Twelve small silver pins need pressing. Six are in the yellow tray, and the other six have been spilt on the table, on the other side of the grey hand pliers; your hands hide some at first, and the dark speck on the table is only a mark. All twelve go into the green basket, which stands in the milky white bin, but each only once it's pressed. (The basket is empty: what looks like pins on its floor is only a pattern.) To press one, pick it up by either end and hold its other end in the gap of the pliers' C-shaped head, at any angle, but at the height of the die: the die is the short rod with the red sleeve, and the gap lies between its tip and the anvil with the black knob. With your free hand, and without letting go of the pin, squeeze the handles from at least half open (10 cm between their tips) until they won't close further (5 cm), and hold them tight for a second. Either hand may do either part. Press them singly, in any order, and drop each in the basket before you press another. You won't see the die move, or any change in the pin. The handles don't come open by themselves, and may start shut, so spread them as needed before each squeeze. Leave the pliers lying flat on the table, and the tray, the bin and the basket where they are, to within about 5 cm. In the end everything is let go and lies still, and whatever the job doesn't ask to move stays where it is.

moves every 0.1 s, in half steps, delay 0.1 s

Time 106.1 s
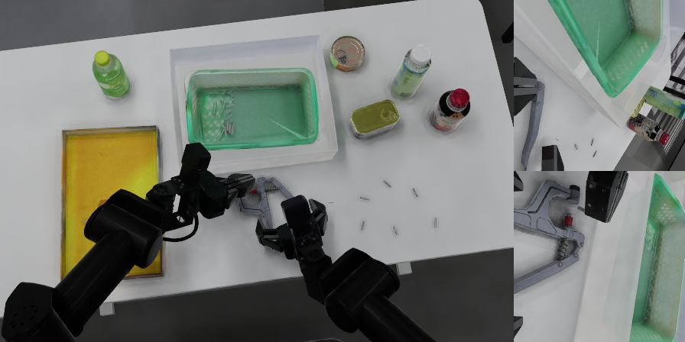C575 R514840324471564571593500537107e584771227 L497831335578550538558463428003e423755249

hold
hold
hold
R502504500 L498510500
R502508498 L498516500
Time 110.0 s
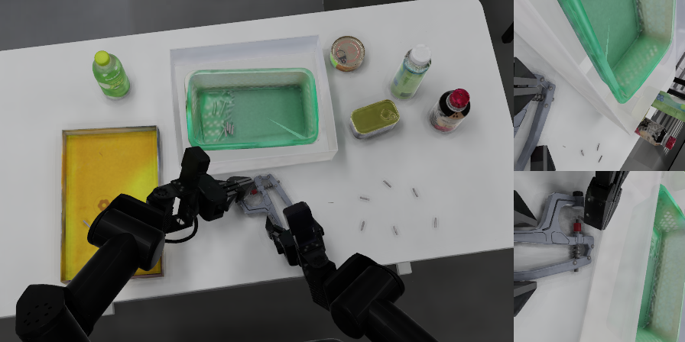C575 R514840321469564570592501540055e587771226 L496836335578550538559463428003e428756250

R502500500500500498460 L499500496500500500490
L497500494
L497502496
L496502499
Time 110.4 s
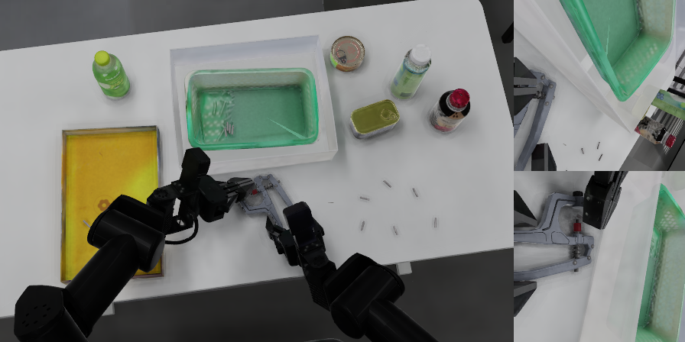C575 R514840321469564570592500540055e588771226 L497836334578550538558463428003e427756249

hold
hold
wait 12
R500500500500500500514 L496470498500498502498
R500500500500500500510 L493440495500496502498
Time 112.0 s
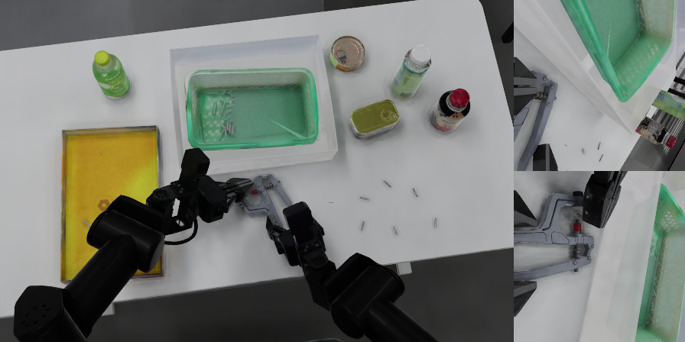C575 R514840321469564570592500540055e588770226 L496836334578550538559463428003e426756249

R500500500500500500507 L494450497
R506478483 L492440503501486508498
R514456466 L487420506498472514498
R511468473 L485412520500474512498
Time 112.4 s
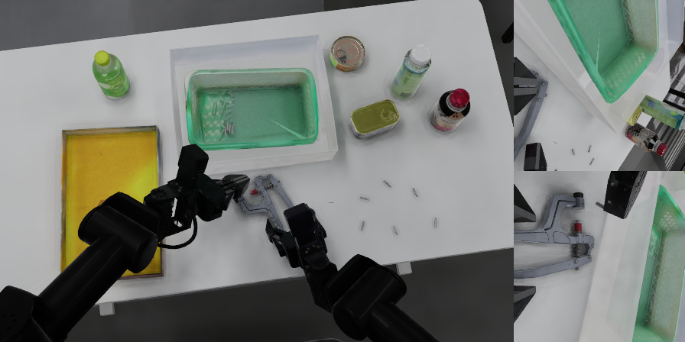C575 R516838318470565570591499540063e589770225 L494825334571555545568466435003e416752246

R503490490 L482434534499478510498
L487448537499482508498
L485460555501480510498
L483478566501478510498
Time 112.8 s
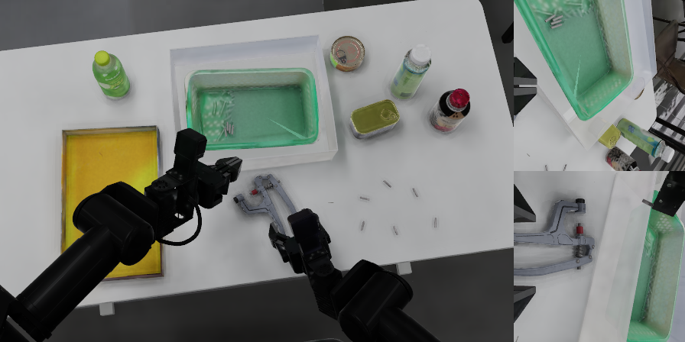C575 R516835316469565570591499541063e592769223 L490813341557561555580471448003e411749246

L490482563501482508498
L492494563499480508498
L489504569499478510498e552510531
L494506562499480510498e553510529
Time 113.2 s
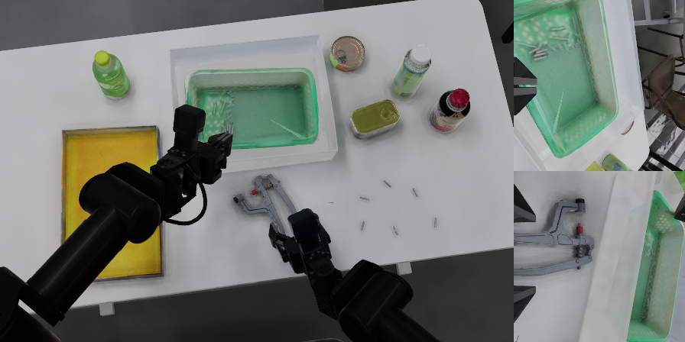C575 R517835316469565570591500540063e592769223 L485813353543565562590478461003e417748252

L501522553499480508498
L502538547499480508498
L505540541499480508498
L509522523499490504498
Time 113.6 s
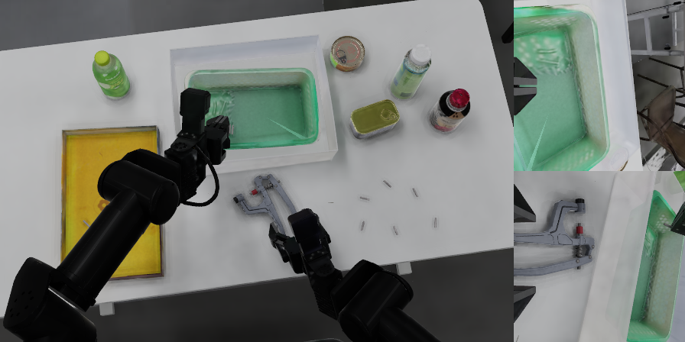C575 R517835316469565570591500540063e592769222 L483819364528569567596484476003e428750257

L512520514499494504498
L504524513501492504498
L511524509499492504498
L509522507499494504498
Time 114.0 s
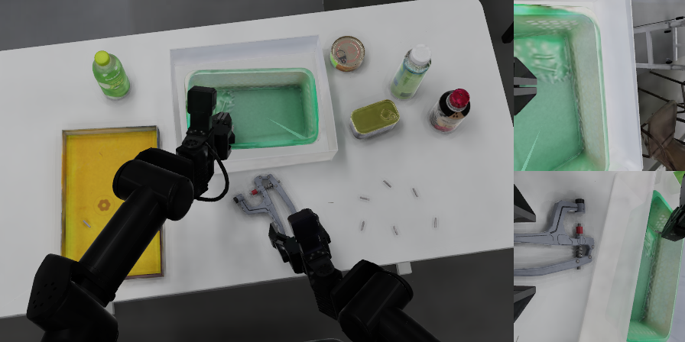C575 R516835316469565570591500540063e592769222 L483824367521570568598487483003e435751260

L509516507500494502498
L507512507
L507510507500496502498
L505508509
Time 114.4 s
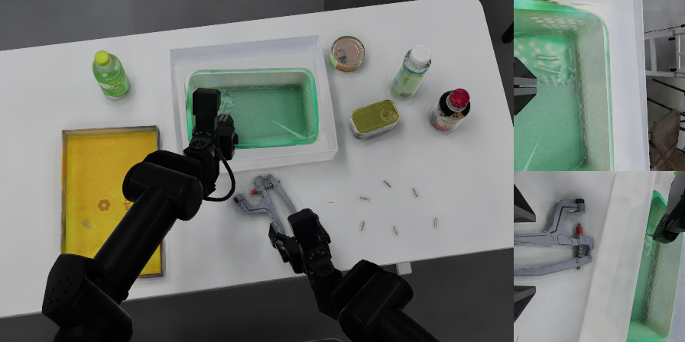C575 R516835316469565570591500540063e592769222 L484828368517571569599489487003e440751261

L509508507502496502498
L507506507
L510502503
L506498503
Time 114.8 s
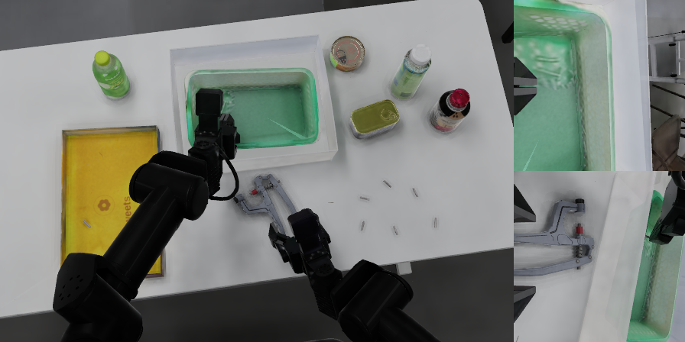C575 R516835316469565570591500540063e592769222 L484831369514571569599490490003e444751262

L506496503
L506496501
L506496501e497492506
L506496501e497492506
L498496504
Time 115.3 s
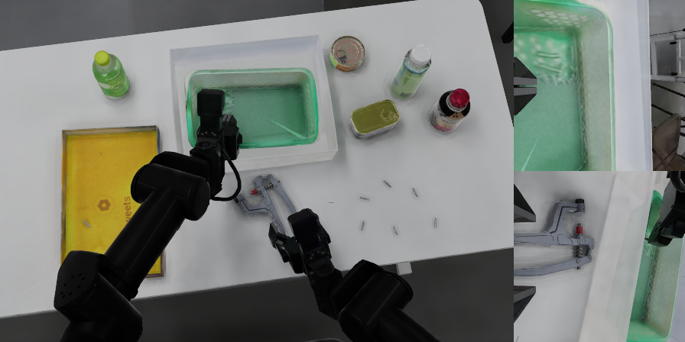C575 R516835316469565570591500540063e592769222 L485830369515571569599490489003e444751262

L498498502
hold
hold
hold
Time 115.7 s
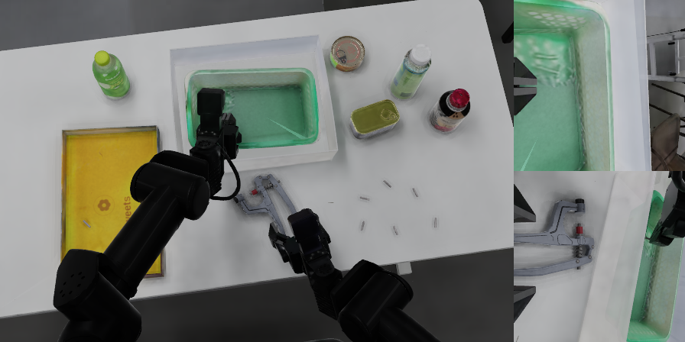C575 R516835316469565570591500540063e592769222 L485830369515571569599490489003e444750262

hold
hold
R500500500500500500460 L500500502500500500524
R500500500500500500460 L500500500500500500524
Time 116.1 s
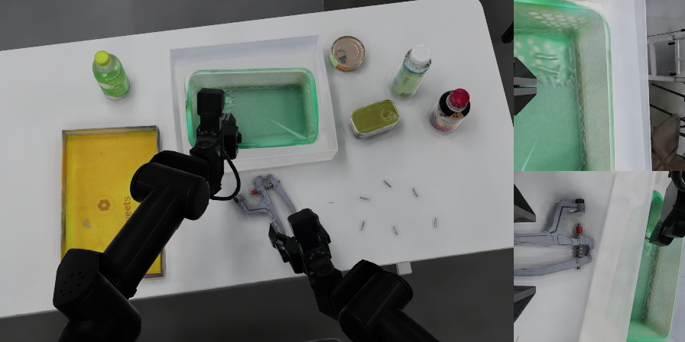C575 R516835316469565570591500540058e592769222 L484830369515571569599490489005e443750262

R500500500500500500460 L498472488498496500518
R500500500500500500474 L495446473496492499505
R500500500500500500485 L493460479496494498500
R500500500500500500495 L484470470494492497500
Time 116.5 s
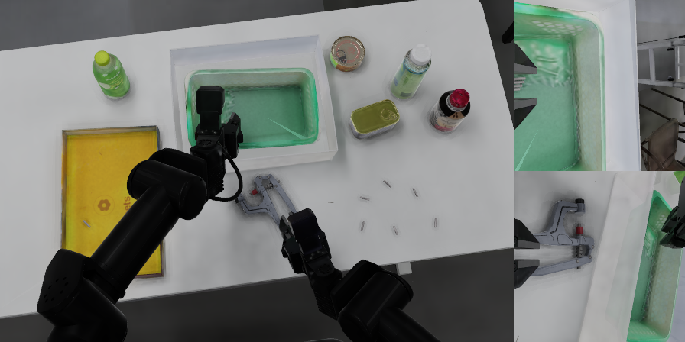C575 R516835316469565570591500540008e592769222 L484823367512571569599490493024e437751260

L475464457492484499500
L474454454492484499500
L468470448492484499500
R500502498 L457482444492482499500
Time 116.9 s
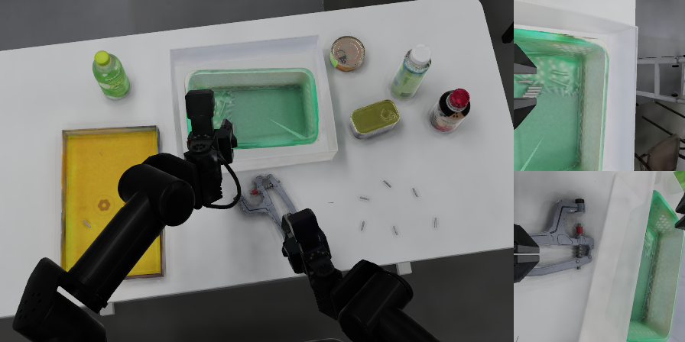C575 R516835316469565570591500540002e592769222 L480814359505575566599489504024e429752255

L455494442490484499500
R500504498 L449500445490484499500
R500504500 L444506446490482499500
R500506500 L442510448490482499500
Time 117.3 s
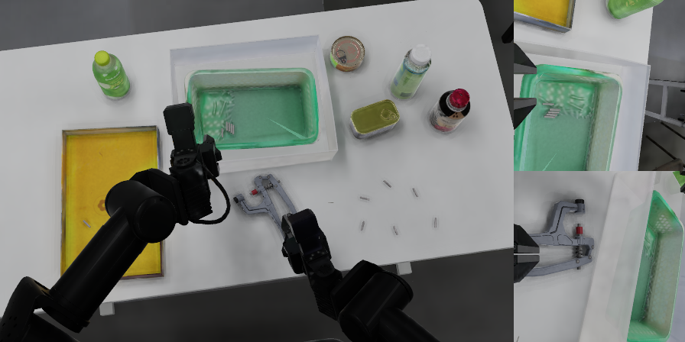C575 R516835316469564570592500540002e592769222 L470812349498579562598489517024e421755248

R500506498 L439514454492482499500
R500506498 L435518457492482499500
R498506498 L435520457490482499500
R498506498 L434520461490482499500
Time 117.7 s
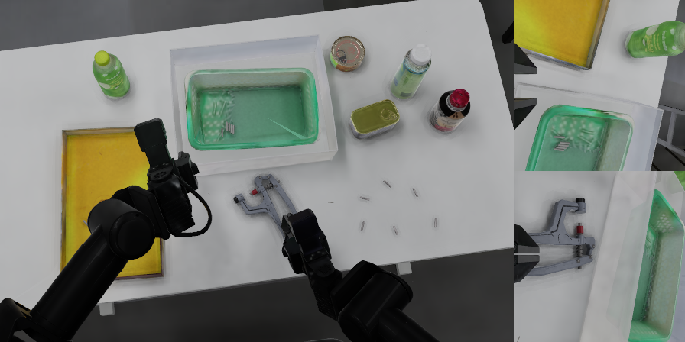C575 R517836316469564570592500540002e592769222 L458814340491582556595490530024e415756240

R498506498 L434520465492482499500
R500506498 L434522465492482499500
R500506498 L434522463490482499500
R500506498 L432522463490482499500
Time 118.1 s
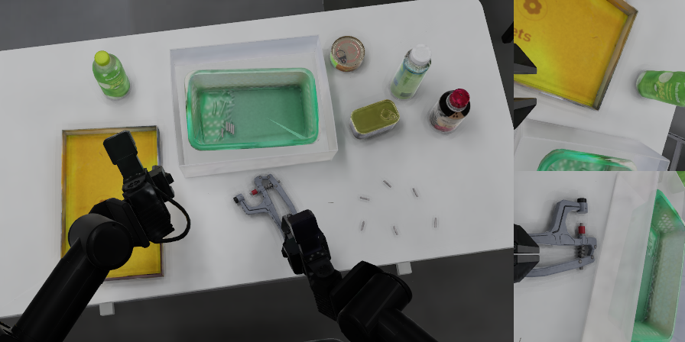C575 R516836316469564570592500540002e592769222 L445817334485585550590491543024e410756234

R498508498 L432520465490482501500
R498508498 L432522463490482501500
R500508498 L434522465492482499500
R500506500 L432522463492480499500
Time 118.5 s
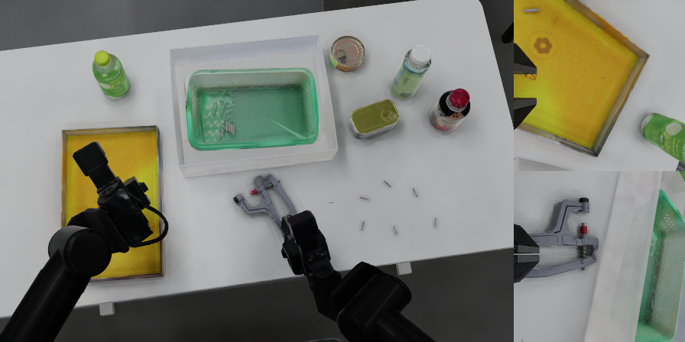C575 R516838316469564570592500540002e591770222 L432820327480588542584493554024e406754229

R500506500 L432522463490480501500
R498506500 L432524463490482501500
R500506500 L440522468492484499500
R500504500 L457518476494488499500
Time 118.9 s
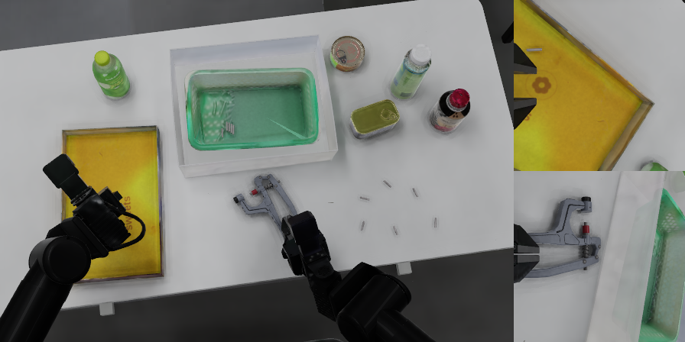C575 R516839316469565570592500540002e591770222 L420824321476591534576496565024e403753225

R500504500 L470522482494492499500
R498504500 L476526485494492499500
R498504500 L477526487496492499500
L485522490498494500500
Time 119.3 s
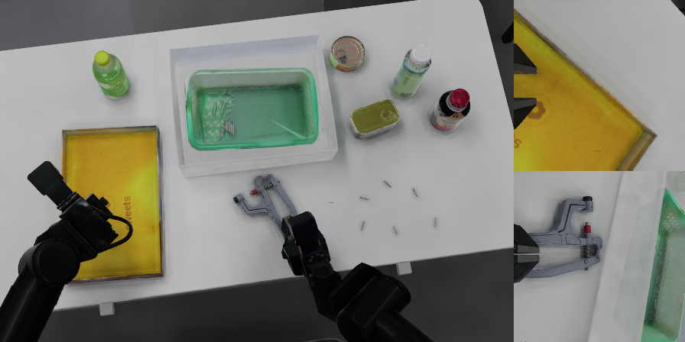C575 R516839316469565570592500540002e591770222 L413828318474592529572498570024e402753223

L491518491498494500500
R500502500 L493516493
L493516493498496500500
L491516493
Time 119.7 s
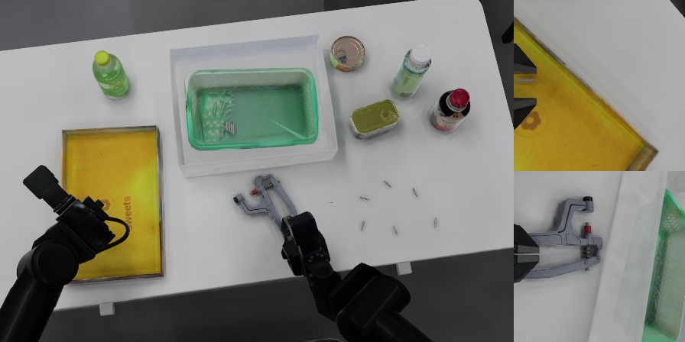C575 R516839316469565570592500540002e591770222 L411830317473592527569499572024e402753223

R500502500 L493516493496496499500
L493512493
L499506496
hold
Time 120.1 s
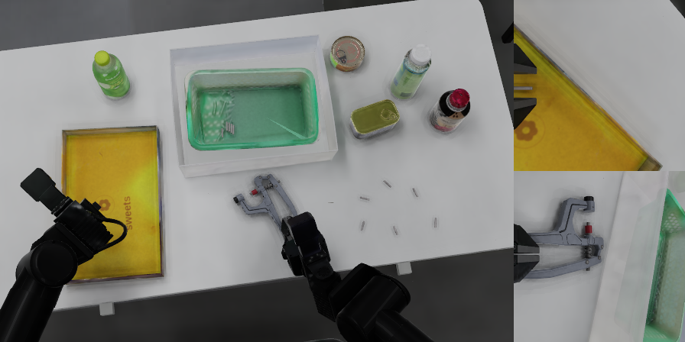C575 R516840316469565570592500540002e591770222 L409833315472593525567500574024e403753223

hold
hold
R502502498500500500540 L500508502497500494491
R507504495500500500540 L497514506493500491491
R507504491500500500540 L493514511491498491493
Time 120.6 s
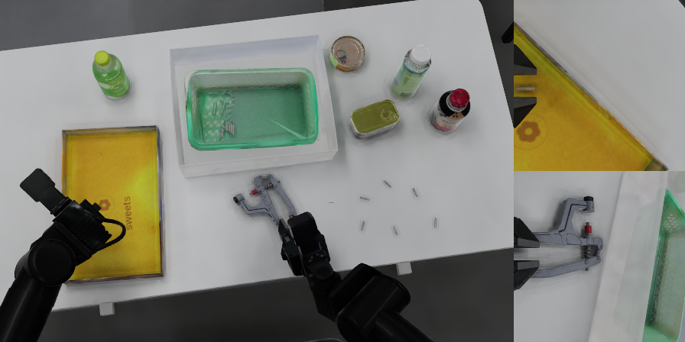C575 R516840316469564570592500540023e591770222 L409834315474594523568500574020e403753224

R507506491500500500531 L496514514491498489500
R505504493500500500520 L496514512491500489500
R502502496500500500509 L497514510491500489500
R502494496 L499512510495498493500
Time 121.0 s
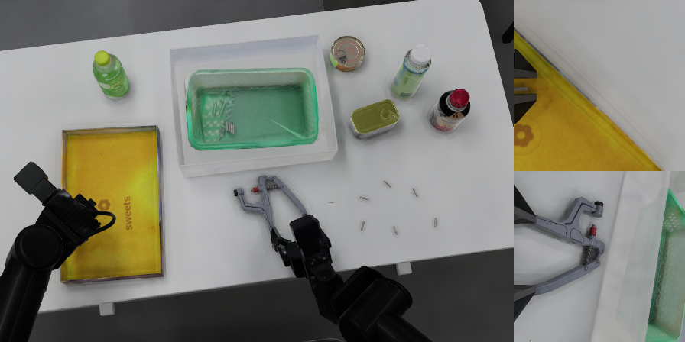C575 R517840315469564570592500540062e592770221 L408837316482597516567500574016e404753229

R500488498 L501510508
R502486498 L503512504
R504484501 L502512502498502498500
R504484501 L502512502
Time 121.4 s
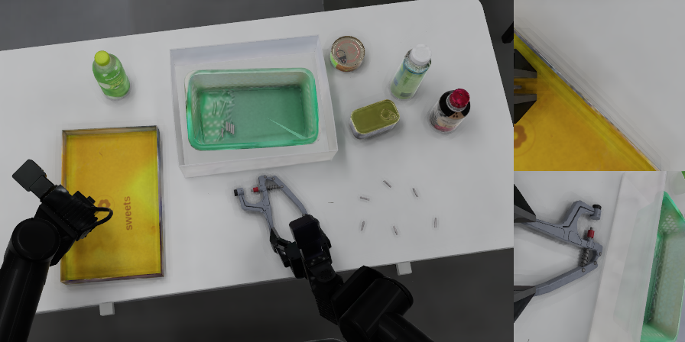C575 R517838314469564570591500541063e592769221 L408840317484598514566500575016e405753232

R502488500 L501508504
R502494498 L502506500
R504500499 L502502500
R504500501
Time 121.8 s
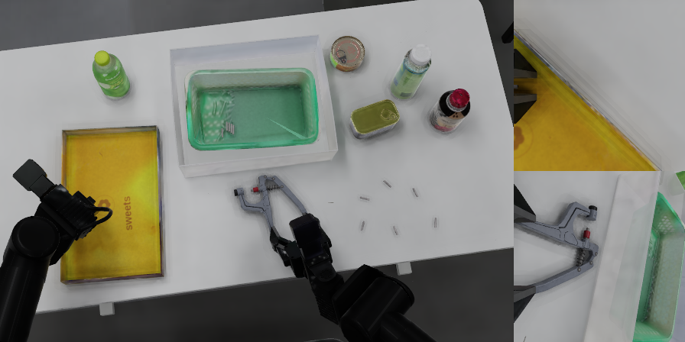C575 R517836314469564570591500541063e593769221 L407841317484598514567500574016e406753233

R504500501
R504500501
hold
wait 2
R500500500500500500540 L502502500500500500494
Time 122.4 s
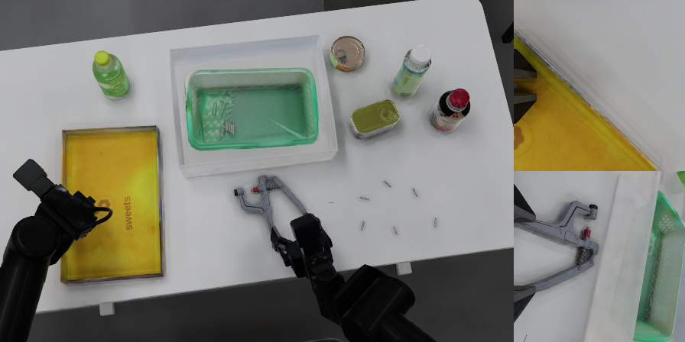C575 R517836314469564570591500540063e593769221 L407841317484598514567500574016e406753233

R500500500500500500540 L502500500500500500494
R500500502500500500532 L502498498500500500492
R499502504500502500513 L502498498500500500493
R499502504 L510474499502504498494
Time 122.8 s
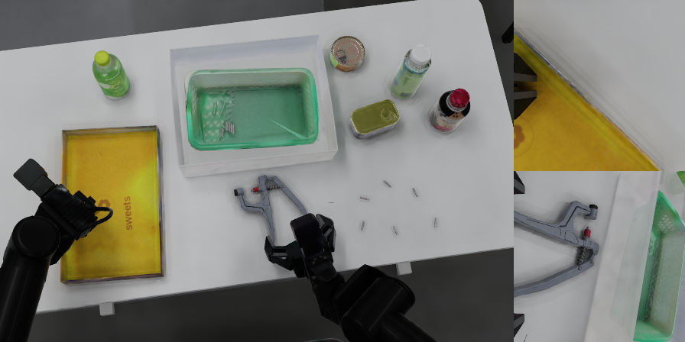C575 R517836314469564570592500540105e593769221 L408841318485598514567500574007e406752233

R497502506 L516450502506510497495
R497502508 L533450506513520496500
R497500508 L550466506517528494500
R497500508 L564482504519530492500
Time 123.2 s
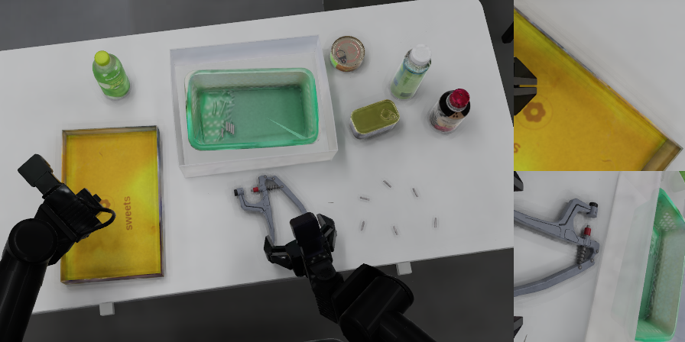C575 R517837315470564570592500539107e592769221 L415833319490597523575492566003e403751230

R497502510 L564490504519530494504
R497502510 L566494502517530494500
R495500509500502500500 L568494503517530492500
R495500509 L566496504517530492500
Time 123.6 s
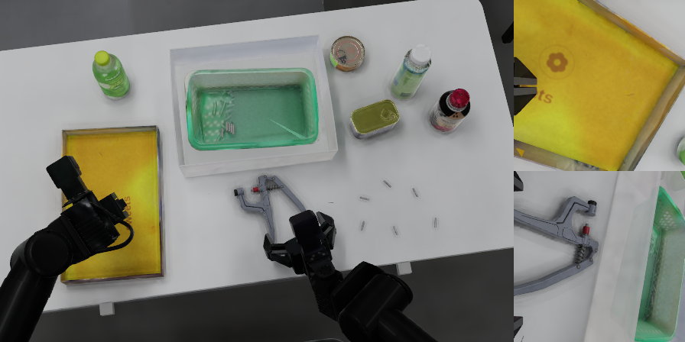C575 R517837316470564570592500539107e592770222 L429831321503593537586479546003e401751226

R497502510 L566496504517530494500
R499504510 L568494507519530494500
R497502510500502500500 L570494507519530492500
R495500511 L570496507517530492500
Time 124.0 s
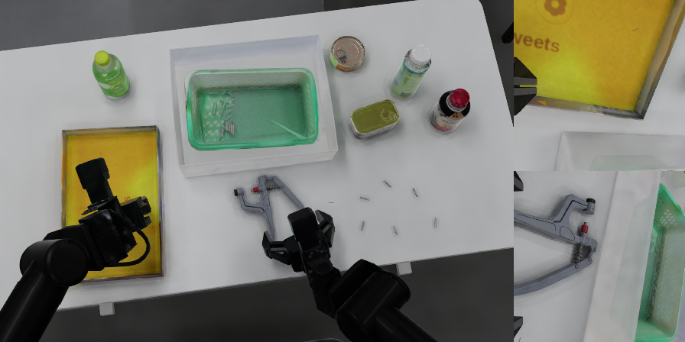C575 R517838317471565570592500538107e590770223 L444830323517586548593469522003e402752226

R495502511 L572494507517530494500
R496504512502502500500 L573490511519530492500
R496502512 L573488513519530492500
R495502509 L571490513519530492500
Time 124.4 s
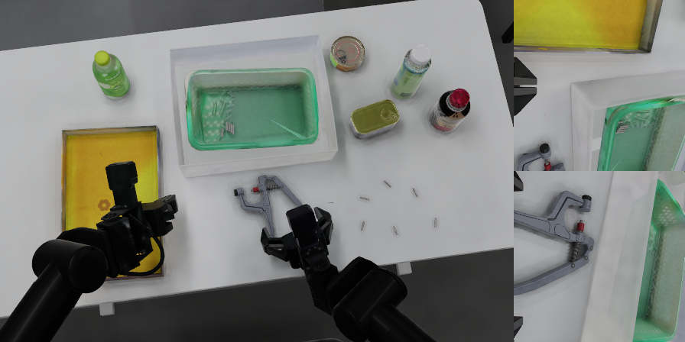C575 R516839319472564571593500537107e589770224 L459829324534578553593463496003e403753227

R495502511500502500500 L571490515519530492500e521514511
R495502511 L569494515519528492500e527516513
R494502513 L572494517519528490500
R496504514 L570500521519530492500
